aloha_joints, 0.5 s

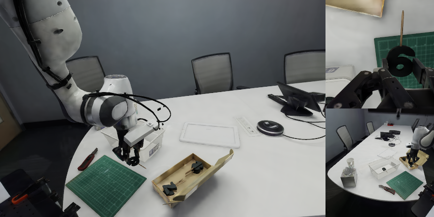R joints -41 28 22 -137 -34 160 -72, 459 -111 149, -2 -1 -100, -99 13 2, 42. Camera 125 -531 631, 72 52 -46, 55 -83 -9
[-0.720, 0.489, 0.388, -2.398, -0.601, 2.789, -1.261, 0.48]

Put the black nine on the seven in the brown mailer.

[-0.942, 0.701, 0.485, -2.129, -0.741, 2.655, -2.100, 0.03]
